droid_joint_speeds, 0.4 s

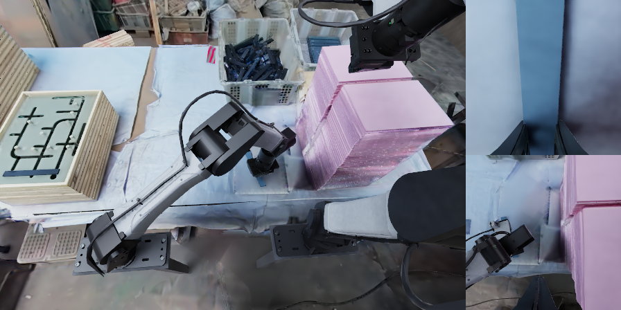R joints -13 78 97 -84 -6 -12, 275 -276 499, 44 0 -90, 0 -100 0, 0. L joints -55 162 113 -42 -3 -73, 277 -153 14, 3 5 -100, 30 -95 -4, 21. Camera -74 0 768, 50 -7 -86, -7 -100 4

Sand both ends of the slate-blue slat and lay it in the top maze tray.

[0.04, -0.04, -0.14, 0.11, -0.04, -0.02, 1.00, 0.32, -0.34, -0.38, 0.06, 0.46, 0.88, 1.00]
